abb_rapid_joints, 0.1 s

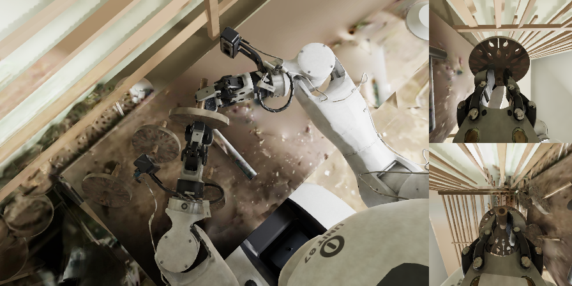R joints -78 -92 96 -102 -4 16 69, 458 -47 217, 49 87 0, 0 0 -100, 21. L joints 95 -96 -82 -111 4 5 -45, 412 -3 212, 63 -78 5, -3 4 100, 16. Camera 255 58 849, 17 -10 -98, -68 -73 -5
T_ROB_R: MoveAbsJ [-77.6,-92.4,95.9,-101.9,-4.1,15.6,68.5], vmax, fine, tool0;
T_ROB_R: g_MoveTo 21.0;
T_ROB_L: MoveAbsJ [94.7,-95.7,-81.7,-111.2,3.9,5.2,-45.4], vmax, fine, tool0;
T_ROB_L: g_MoveTo 15.6;

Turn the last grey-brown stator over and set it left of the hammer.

T_ROB_R: MoveAbsJ [-77.6,-92.1,95.9,-102.0,-4.2,15.8,68.6], vmax, fine, tool0;
T_ROB_R: g_MoveTo 42.2;
T_ROB_L: MoveAbsJ [94.7,-95.8,-81.8,-111.1,3.9,5.2,-45.4], vmax, fine, tool0;
T_ROB_L: g_MoveTo 0.0;
